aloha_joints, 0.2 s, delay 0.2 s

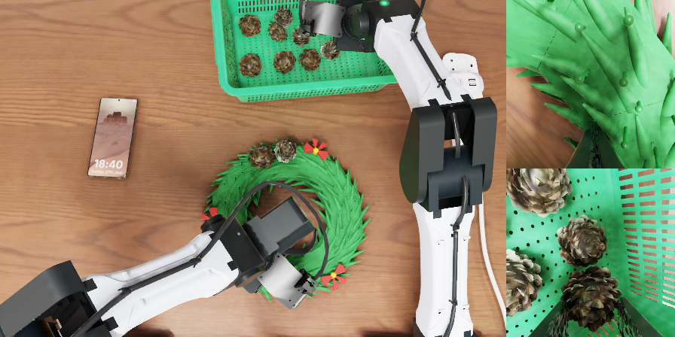R joints 10 142 121 -35 -1 -79, 611 -155 58, 54 8 -84, 84 -5 54, 29. L joints -58 90 47 -31 0 75, 166 -5 44, 13 -22 -97, -73 64 -25, 0. Camera 34 30 899, 32 -1 -95, 0 -100 1
[-1.012, 1.572, 0.817, -0.536, 0.008, 1.312, 0.00, 0.168, 2.479, 2.114, -0.610, -0.010, -1.385, 0.31]

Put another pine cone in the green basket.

[-1.006, 1.620, 0.786, -0.551, 0.001, 1.311, 0.00, 0.156, 2.532, 2.082, -0.563, -0.017, -1.395, 0.00]
